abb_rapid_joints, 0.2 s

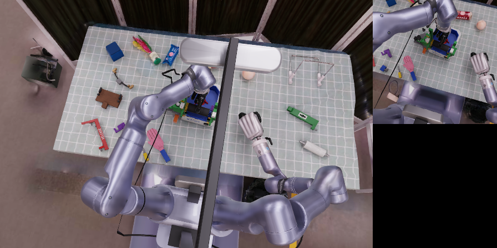R joints 28 -90 4 -89 -83 67 -73, 396 -217 81, 36 -4 -93, 63 75 21, 56, tips -33 87 123, -48 131 140, -41 79 80, -55 82 68, -71 77 58. L joints -105 -94 -24 -36 71 -64 -31, 394 18 138, -72 -14 -68, 70 -10 -71, 35, tips 10 99 124, 30 124 149, 33 77 94, 46 80 80, 63 78 73. Camera 20 15 1177, 28 4 -96, 14 -99 0
T_ROB_R: MoveAbsJ [28.1,-90.2,3.6,-88.8,-82.5,67.2,-72.8], vmax, fine, tool0;
T_ROB_R: g_MoveTo 56.3;
T_ROB_R: Set_thumb [-33.0,86.9,123.1];
T_ROB_R: Set_index [-47.8,131.4,139.7];
T_ROB_R: Set_middle [-41.4,78.6,80.2];
T_ROB_R: Set_ring [-55.1,82.1,68.0];
T_ROB_R: Set_little [-70.6,76.8,57.9];
T_ROB_L: MoveAbsJ [-105.4,-93.7,-24.5,-36.1,71.0,-64.4,-31.1], vmax, fine, tool0;
T_ROB_L: g_MoveTo 34.9;
T_ROB_L: Set_thumb [10.2,98.9,123.8];
T_ROB_L: Set_index [30.1,123.8,149.4];
T_ROB_L: Set_middle [32.6,77.4,94.2];
T_ROB_L: Set_ring [45.6,80.3,80.0];
T_ROB_L: Set_little [62.6,77.8,72.8];

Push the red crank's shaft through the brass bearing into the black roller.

T_ROB_R: MoveAbsJ [27.7,-86.0,3.6,-91.4,-83.2,66.2,-62.3], vmax, fine, tool0;
T_ROB_R: g_MoveTo 33.6;
T_ROB_R: Set_thumb [-33.0,86.9,123.2];
T_ROB_R: Set_index [-47.9,130.9,139.6];
T_ROB_R: Set_middle [-41.4,78.6,80.1];
T_ROB_L: g_MoveTo 14.1;
T_ROB_L: Set_thumb [10.3,98.5,124.5];
T_ROB_L: Set_index [30.1,123.2,149.2];
T_ROB_L: Set_little [62.5,77.8,72.7];
